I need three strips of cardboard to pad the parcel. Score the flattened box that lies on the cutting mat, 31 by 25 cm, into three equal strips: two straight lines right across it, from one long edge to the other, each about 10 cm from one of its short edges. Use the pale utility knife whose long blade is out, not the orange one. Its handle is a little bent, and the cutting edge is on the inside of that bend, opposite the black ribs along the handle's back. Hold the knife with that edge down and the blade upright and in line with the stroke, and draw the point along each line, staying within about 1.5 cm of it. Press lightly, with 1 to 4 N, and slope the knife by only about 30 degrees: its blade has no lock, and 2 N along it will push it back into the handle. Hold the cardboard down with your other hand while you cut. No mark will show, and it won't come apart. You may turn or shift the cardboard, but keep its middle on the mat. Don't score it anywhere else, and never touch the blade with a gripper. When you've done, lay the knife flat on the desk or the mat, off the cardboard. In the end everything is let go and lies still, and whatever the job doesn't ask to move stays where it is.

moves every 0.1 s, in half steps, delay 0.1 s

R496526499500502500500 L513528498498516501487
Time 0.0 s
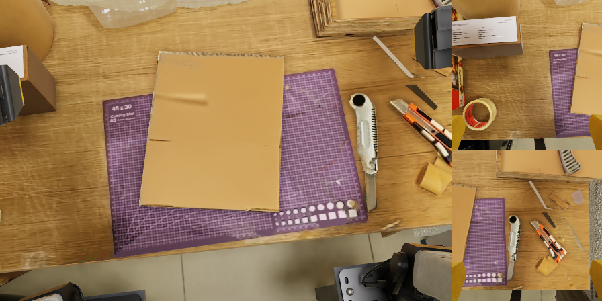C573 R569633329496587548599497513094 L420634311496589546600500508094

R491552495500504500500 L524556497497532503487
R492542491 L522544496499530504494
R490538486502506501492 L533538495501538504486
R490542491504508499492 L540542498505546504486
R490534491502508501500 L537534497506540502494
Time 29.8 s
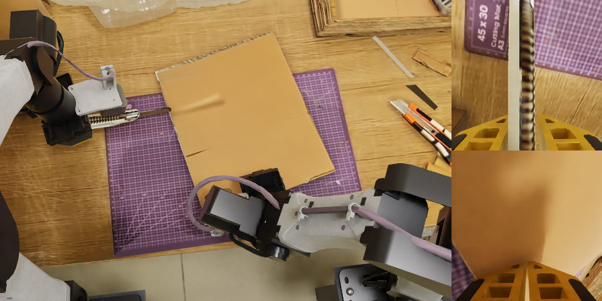C573 R512714305500580561472442576000 L433698323506600502537499407016

R538532486491502487500 L466494467498506499500
R536532486491500487500 L483474474506506481500
R536532486491500487500 L513452479506506481500
R538532485492500485500 L546438485505508485500
R538532485492500485500 L575450496505506491500
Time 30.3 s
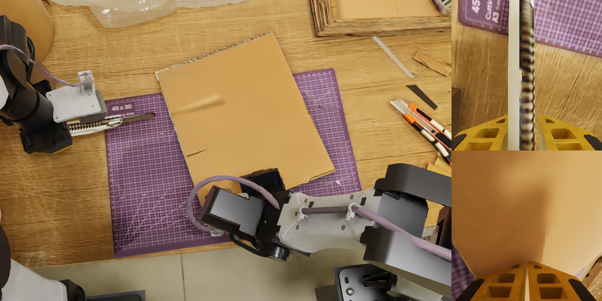C573 R512714305500580561472442576000 L429694317510599499537495407016

R538532485492500485500 L587464510507504496500
R538532485492502485500 L588478506
R538532485492502485500 L585486503
R536532486491502487500 L585486503504494499500
R536532486491502487500 L582486504504492499500
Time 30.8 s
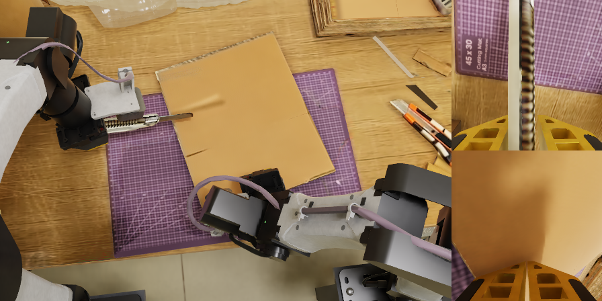C573 R512714305500580561472442576000 L447690318512599500532496405016

R536532486491502487500 L582486504504492499500
R536532486491502487500 L581486508504492499500
R536530486491502487500 L579488509504492501500
R538530486491502487500 L581494510502492501500
R537530488491502487500 L581502508501492502500
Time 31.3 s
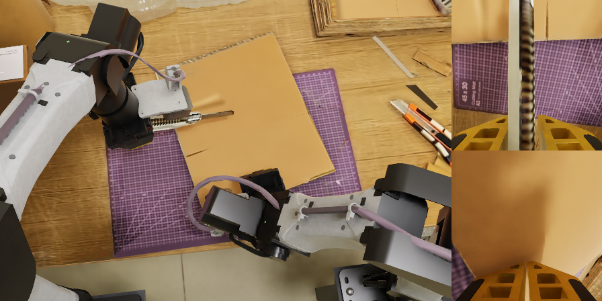C573 R512714305500580561472442576000 L463688319513599502532498405016

R536530486491502487500 L577506507499492504500
R536530486491500487500 L577504507501492504500
R536530486491500487500 L579504509501492504500
R536532486491500487500 L575504508501492504500
R536532486491500487500 L575506508501492504500
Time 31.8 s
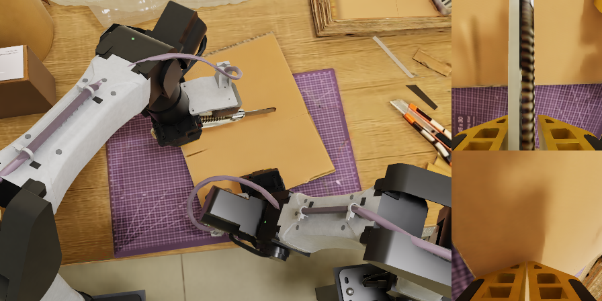C573 R512714305500580561472442576000 L483687319514599502532497405016

R536532484492500485500 L575506506500494506500
R538532485492500485500 L572506505500494506500
R538532486491500487500 L544506505502494507500
R538532486491502487500 L534506504502494507500
R538532485492500485500 L532506506501494509500
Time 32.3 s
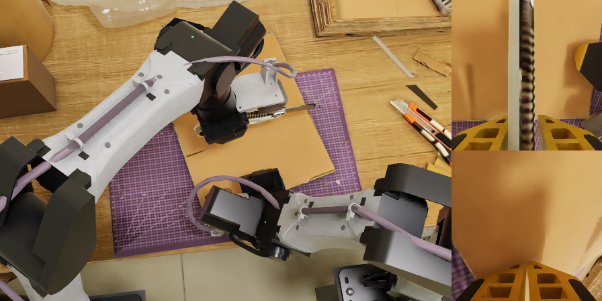C573 R512714305500580561472442576000 L497687320514599502534497406016

R538532485492500485500 L536508507501496509500
R538532485492500485500 L530510503500498506500
R538532485492500485500 L522508505502498507500
R538532486491502487500 L513508504502498507500
R538532486491502487500 L507514504500498515500
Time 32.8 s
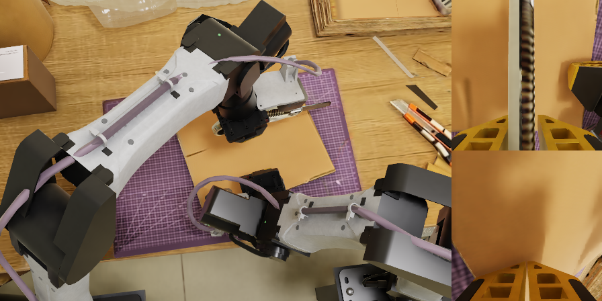C573 R512714305500580561472442576000 L504687321514599503535497406016

R538532485492500485500 L499522504496498520500
R538532485492500485500 L496528505497498524500
R538532486491502487500 L494528506496500526500
R538532486491502487500 L494524506499500525500
R538532485492500485500 L495518509503500518500
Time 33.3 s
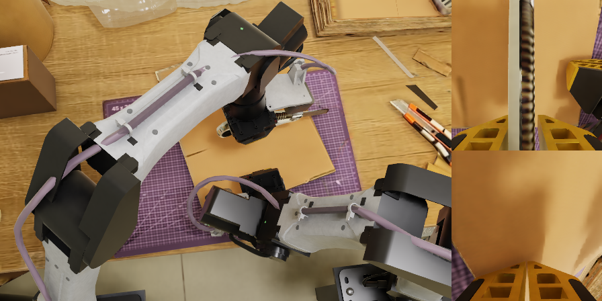C573 R512714305500580561472442576000 L505690320503600497535496407016

R538532485492500485500 L494512506505500512500
R538532486491502487500 L494508505503500509500
R538532486491502487500 L494508505504502507500
R538532486491500487500 L494508505504502507500
R538532485492500485500 L494510505501502509500
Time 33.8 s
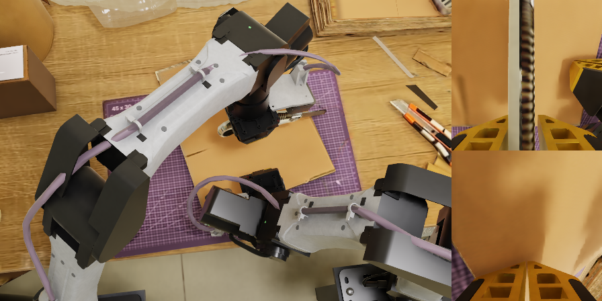C573 R512714305500580561472442576000 L505690321501600498536497407016

R538532485492500485500 L495508503502502507500
R538532485492500485500 L497508503
R538532485492500485500 L498502501
R538532485492500485500 L497502497
R538532486491502487500 L497502497
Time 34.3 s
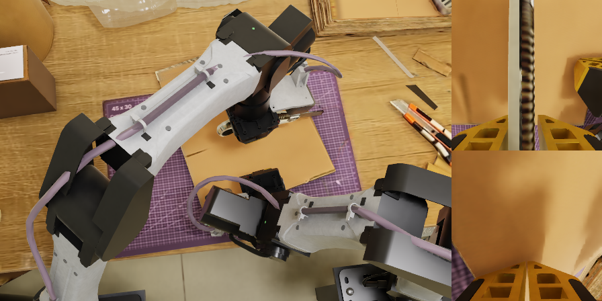C573 R512714305500579561472442576000 L504691321498600499535499406016

R538532486491502487500 L499502498
R538532486491502487500 L499502498
R538532485492500485500 L499502498
R538532485492500485500 L499502498
R538532486492500485500 L499502498
R538532486491502487500 L499502498
R538532485491500487500 L497502497
R538532485492500485500 L497502497
R538532485492500485500
R538532485492502485500
R538532486491502487500
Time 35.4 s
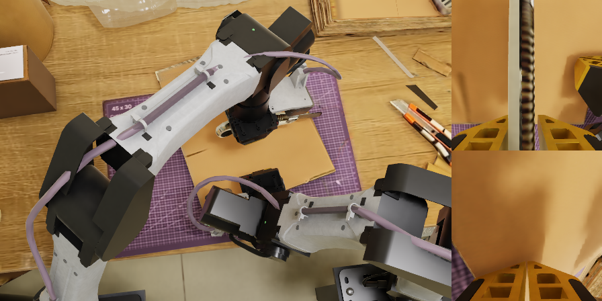C573 R512714305500579561472442576000 L504692321498600498535499406016

R536532486491502487500
R538532486491502487500
R536532486491500487500 L502496501
R536532486491500487500 L495504496
R538532485492500485500 L490512491
R538532485492500485500 L479518487
R538532485492500485500 L472512487
R538532486492502485500 L459514483
R538532486492502485500 L451520481
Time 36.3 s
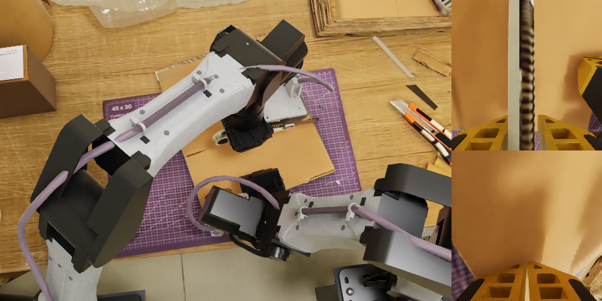C573 R512714305500579561472442576000 L502697319500600500535500406016

R538532486491502487500 L440514477494500506500
R536532486491502487500 L430508475493500510500
R536532486491502487500 L429502478495500511500
R536532486491500487500 L429500478497500510500
R536532486491502487500 L431498481497500510500
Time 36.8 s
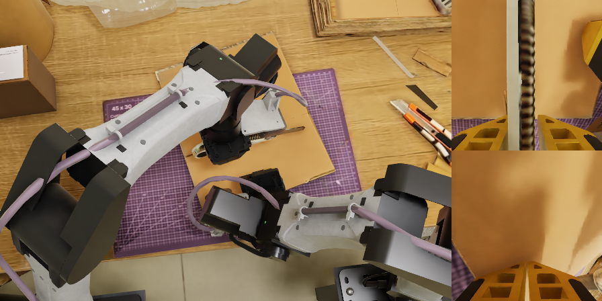C573 R512714305500579561472442576000 L493699314498600497535498406016

R538532486491502487500 L430496483499500510500
R538530486491500487500 L431494485499500510500
R536530486491500487500 L431494485499500510500
R536532484492500485500 L431494485499500510500
R536532484492500485500 L430494483499500510500
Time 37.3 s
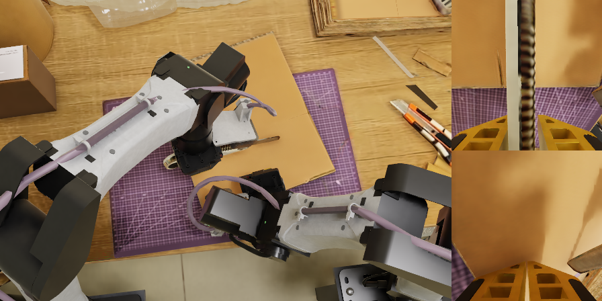C573 R512714305500579561472442576000 L481699309493600495535497406016

R536530486491500487500 L430494483498500512500
R538530486491502487500 L430496483498500512500
R538532486491502487500 L431496481498502512500
R536530486491500487500 L429496478498502512500
R536530486491500487500 L429496478498502512500
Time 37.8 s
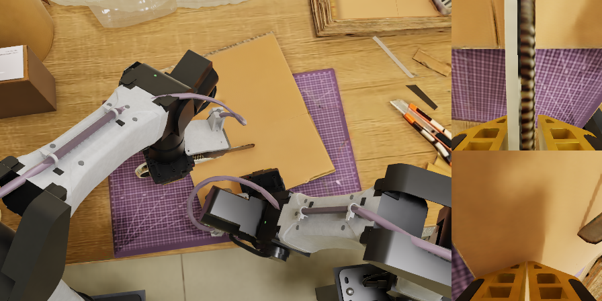C573 R512714305500579561472442576000 L470698305489599493535497406016

R536532486491500487500 L429496480498502512500
R536532486491500487500 L429496480498502512500
R538532485492500485500 L429496478496502513500
R538532485492500485500 L429496478496502513500
R538532485492500485500 L430496476496502513500
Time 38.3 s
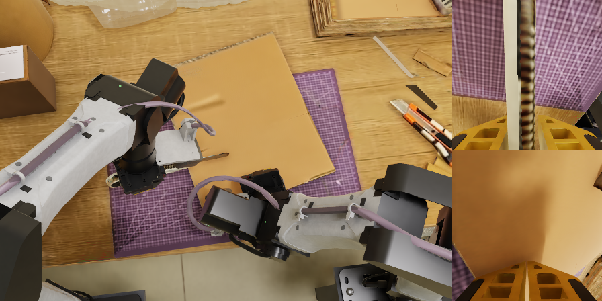C573 R512714305500579561472442576000 L458698301485599492535498407016

R538532485492500485500 L428496476496502513500
R538532485492500485500 L428496476496502513500
R538532486491502487500 L428496476496502513500
R538532486491502487500 L428496474496502513500
R538532486491500487500 L434498476496504513500
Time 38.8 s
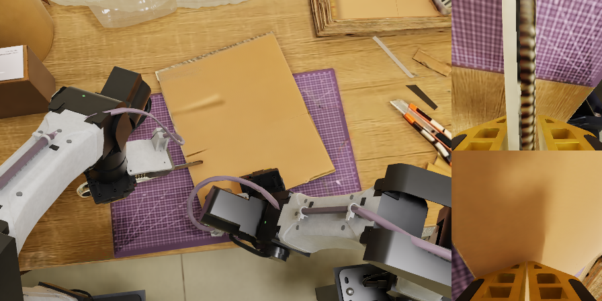C573 R512714305500579561472442576000 L445698297480598491536498407016

R538532485492500485500 L440498477495504515500
R538532485492500485500 L451498483494504513500
R538532485492500485500 L459498485495502509500
R538532486491502487500 L474482490503502490500
R538532486492502485500 L487466494510502474500
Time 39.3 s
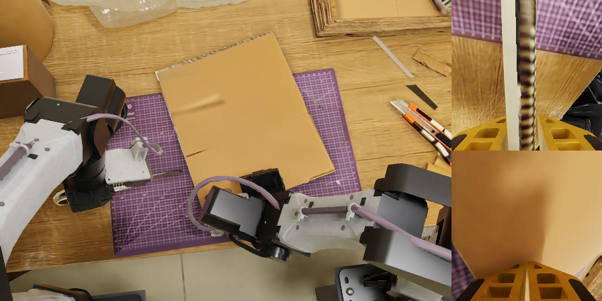C573 R512714305500579561472442576000 L437698294476597489536499407016

R538532485492500485500 L486458498510502476500
R536532486491500487500 L487464496503504482500
R536532486491502487500 L492484500500490481500
R538532485492502485500 L500494508501474477500
R538532486491500487500 L507500512504460474500
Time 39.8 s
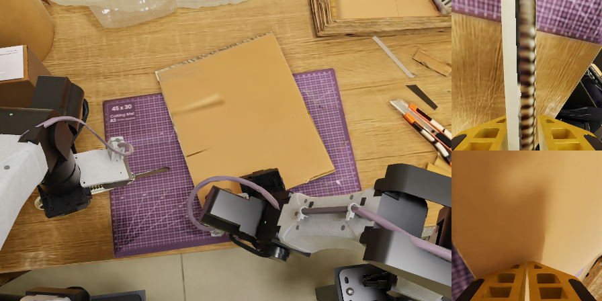C573 R512714305500579561472442576000 L432694292485599491539498408016

R536532486491502487500 L511504512502454471500
R538532485492500485500 L513508512501450471500
R538532486492500485500 L513512512501448471500
R538532486491502487500 L513514512501446471500
R538532486491502487500 L514514509499444470500
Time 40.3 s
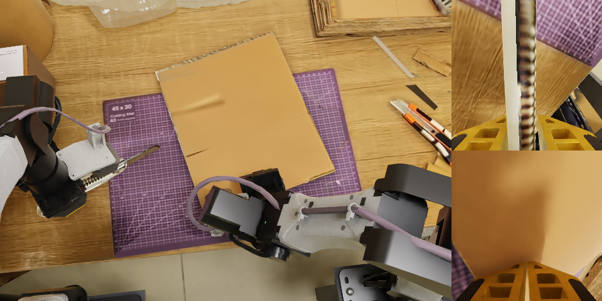C573 R512714305500579561472442576000 L432695293501600490561492422016

R536532484491500487500 L516518503497444470500
R536532484491500487500 L516520501497446468500
R538532485492500485500 L516520501497446468500
R540532485492502485500 L516518501497446468500
R538532486492502485500 L518518501495446467500
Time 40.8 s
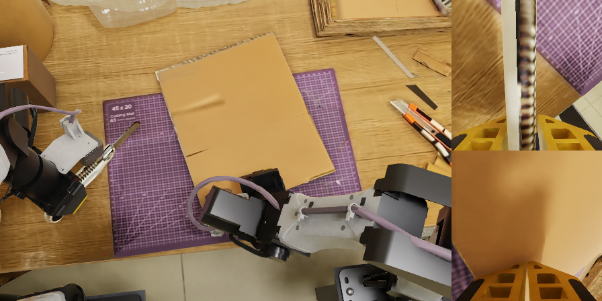C573 R512714305500579561472442576000 L432699293519598495583482448016

R538532486491502487500 L518518503495444467500
R536532486491502487500 L518516503495444467500
R536532486491500487500 L518514503496444465500
R536532486491500487500 L518514503498446466500
R538532486492500485500 L517514505498446466500
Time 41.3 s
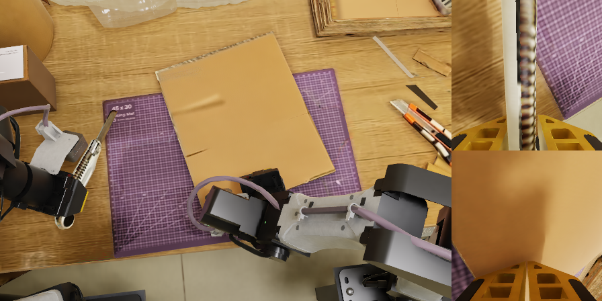C573 R512714305500579561472442576000 L433703293532595503592469477016

R538532485492500485500 L517512505498446466500
R538532485492500485500 L517512507498444466500
R538532485492500485500 L517520505497450468500
R538532486491502487500 L517522505497458470500
R538532486491502487500 L516518503496470474500
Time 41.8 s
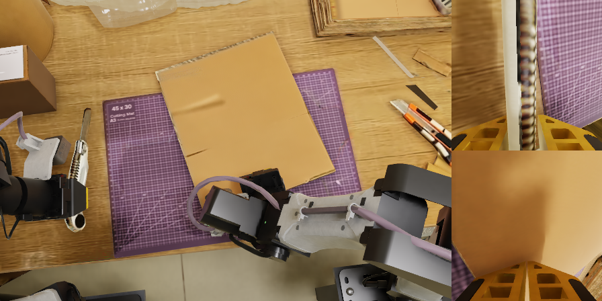C573 R512714305500579561472442576000 L433708294541590515590458505016

R538532486491502487500 L514516502498480479500
R538532485492500485500 L513514506501488484500
R538532485492500485500 L511514504500492485500
R538532486492500485500 L511514504500492487500
R538532486491502487500 L510514503499494489500
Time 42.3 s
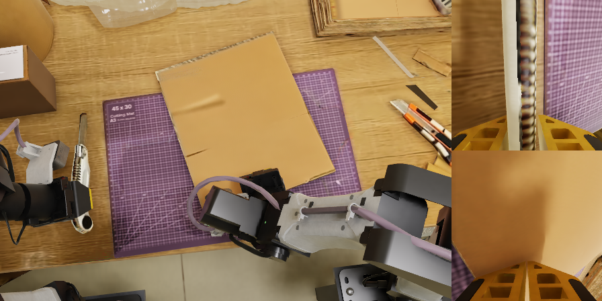C573 R512714305500579561472442576000 L434712294544588517588454510016

R538532486491502487500 L510514503499494489500
R538532485492500485500 L510508503499494489500
R538532485492500485500 L510504501499494489500
R538532486492500485500 L510500503501496490500
R538532486491502487500 L510500503501496490500
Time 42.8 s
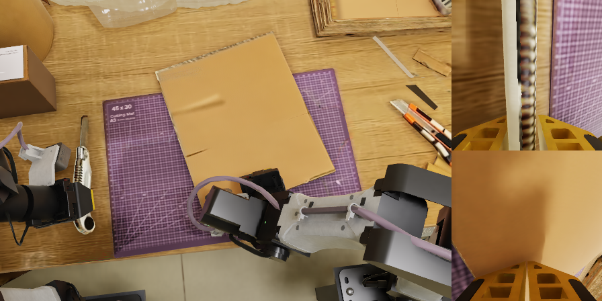C573 R512714305500579561472442576000 L434714294544588517588454511016

R538532485491500487500 L510498503501496490500
R538532485491500487500 L510498503501496490500
R538532485492500485500 L508498502500496492500
R538532485490500484500 L505498504500496494500
R538532485492500485500 L501498502
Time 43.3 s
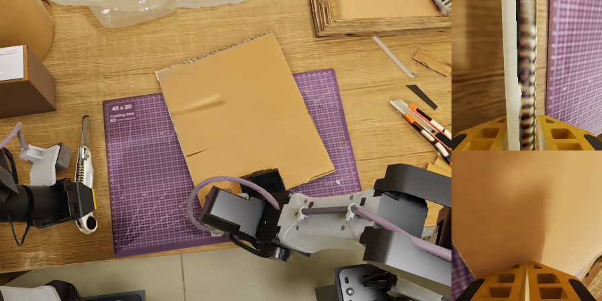C573 R512714305500579561472442576000 L435713294547587517586451513016

R536530486491500487500
R536532486491500487500
R538532486491500487500
R538532485492500485500
R519514491490500484500 L496502501498500512514
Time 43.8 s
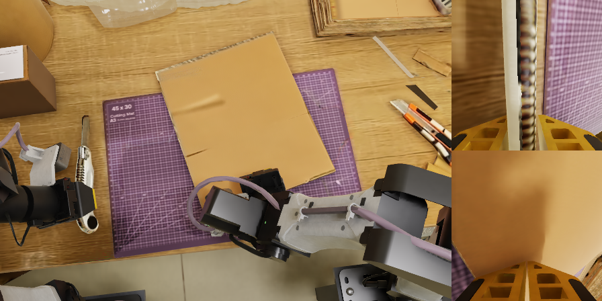C573 R512714305500579561472442576000 L435713294548586518585450513016

R502496499492500485500 L494504500497500524513
R498466499493502489500 L484506499495500536520
R491438503 L474506496491500543513
R483436509500504506500 L471508493491498537506
R483422520506514514500 L462506495490496539512
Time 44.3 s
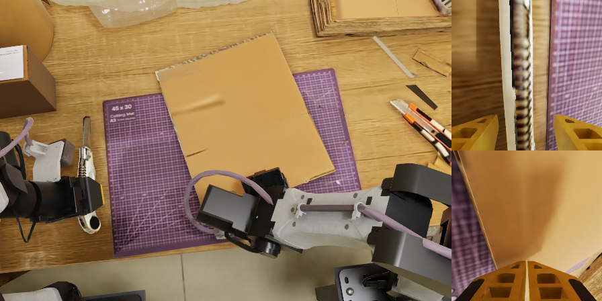C573 R515709303509582556466450579000 L434714295536592516592462513041

R502418521505522510500 L454504501493498542512
R509420524505526510500 L455502505494500540506
R516420536508530515520 L450500508496500532511
R529424542509534513520 L446496513499500523510
R535430542509532511511 L447494517501500517505
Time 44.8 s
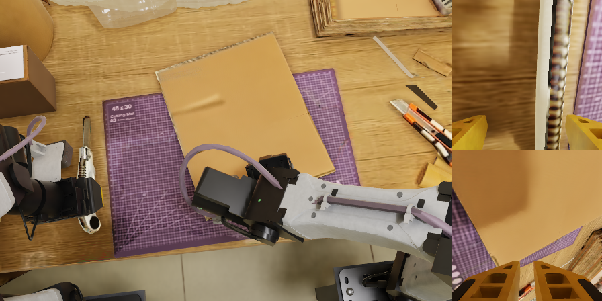C573 R520696306517583553476451584020 L429715294522597513596476515063

R537430543509530511521 L445494515502502515500
R543428544510530509521 L447494509500504515500
R542432542510528509509 L451494508500506513500
R541430544510530509520 L458484506498506512500
R547428544508530507520 L463474503498508512500
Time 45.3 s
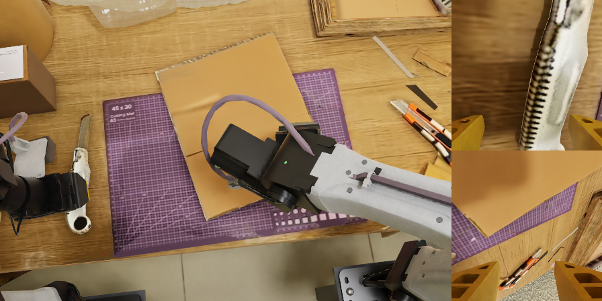C573 R529685311525583550493450586051 L422714296520597514596478517063

R543432543510528507510 L467472505500506513500
R524450530510518507500 L470448508502506513500
R511468520509510505500 L475422507502506513500
R504478514507506504500 L474406515506506514500
R504480514507506504500 L475402520508504515500
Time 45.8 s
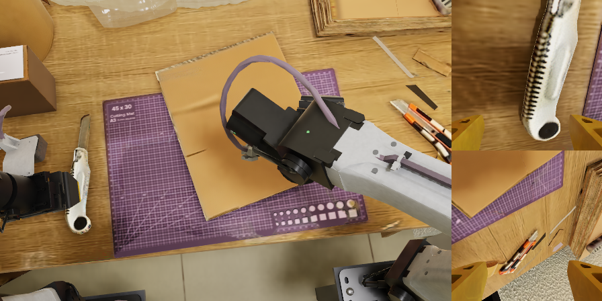C573 R534679315529583548501449586060 L421707295522597511596477516063

R504480514507506504500 L481404515506504514500
R502480513507506504500 L484406512506504514500
R501482511507504504500 L484424512506504514500
R502488507506504502500 L484434510506502514500
R503494505 L488442507502502513500
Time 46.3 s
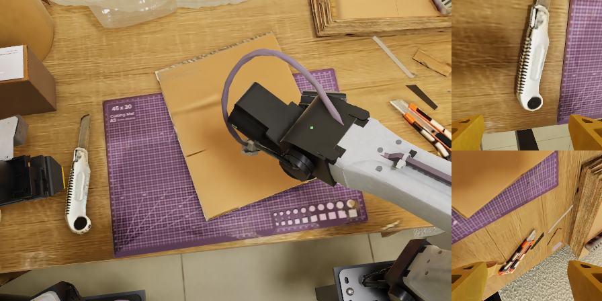C573 R534678316528582549504448585060 L421690296521597513596477516063

R503496505 L490444505502502513500
L489450507504502514500
L490456505502502513500
L491460503503502511500
L491464503503502511500
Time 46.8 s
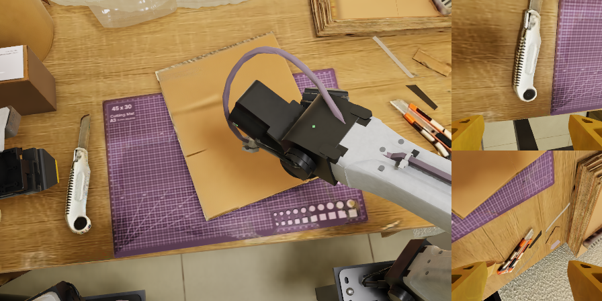C573 R535677317529582550505446584060 L421683297521597513596477516063

L491466503503502511500
L493466504503502511500
L493464504503502511500
L493470504503502511500
L491476503502502513500
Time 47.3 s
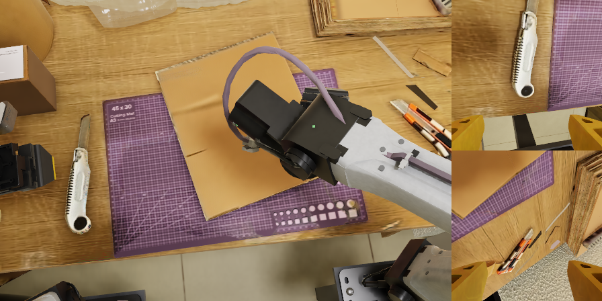C573 R535677317529582550505446584060 L421679297521597512596477515063

L491480501503502511500
L490482499503502511500
L490482499503502511500
L490482499503502511500
L491486501501502511500
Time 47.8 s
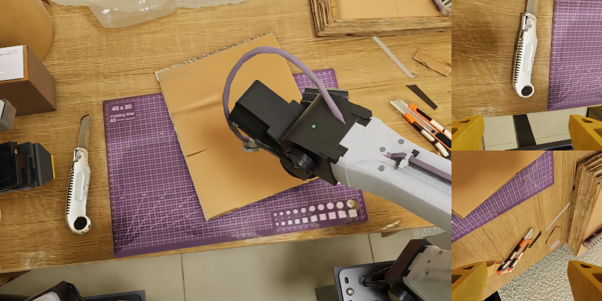C573 R535677317529582550505446584060 L421677297519597514597479515063

L494492500500500508500
L496498499
hold
hold
hold
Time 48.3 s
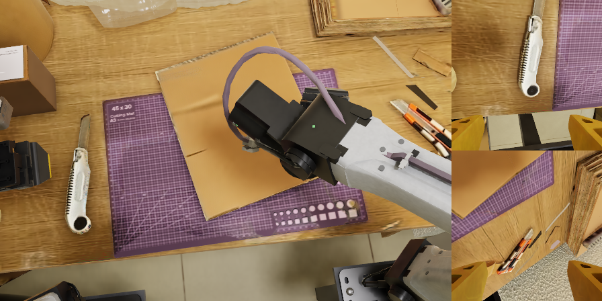C573 R535677317529582550505446584060 L420677297515598513597483515063

hold
hold
hold
hold
hold
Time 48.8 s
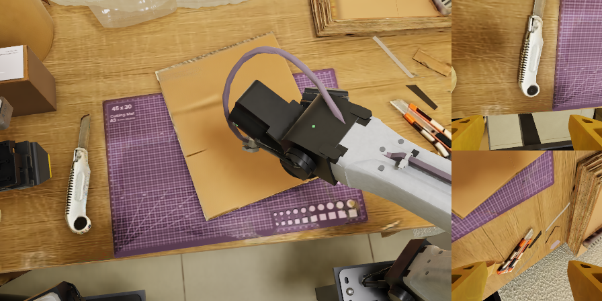C573 R535677317529582550505446584060 L420677297515598513597483515063

hold
hold
hold
hold
hold
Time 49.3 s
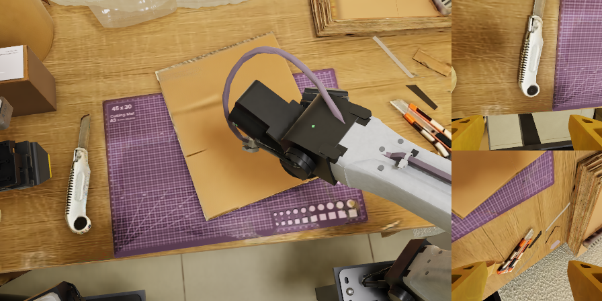C573 R535677317529582550505447584060 L420677297515598513597483515063

hold
